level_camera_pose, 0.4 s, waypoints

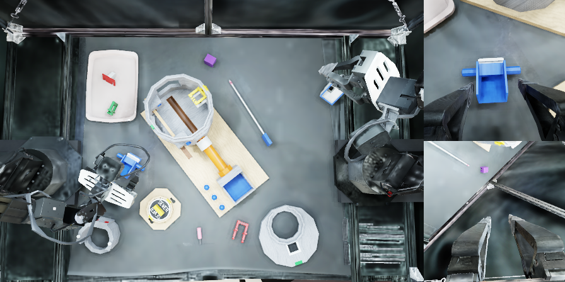R 226 496 173, -58 72 39, -68 -68 26, 24. L -231 807 -3, 28 82 50, 88 0 -48, 61. Camera 846, 2 99 10, 100 -2 0
R556624293442572539432432526024 L442702249528582550588500452061

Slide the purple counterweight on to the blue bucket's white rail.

R556624293443573538431432526025 L442704251527582551588501452062
